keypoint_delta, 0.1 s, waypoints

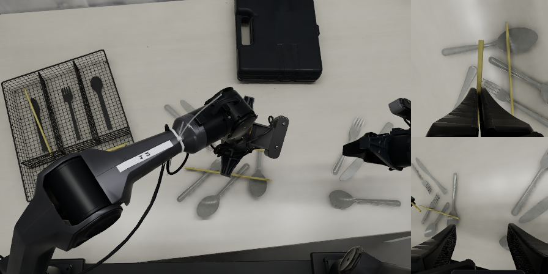R 325 704 245, -50 84 23, 85 52 -3, 59. L 88 743 276, 17 98 13, -31 18 -93, 4. Camera 849, 2 93 37, 100 -2 0

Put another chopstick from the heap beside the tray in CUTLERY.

R499499500497498501505502501 L469500500503499504501501496
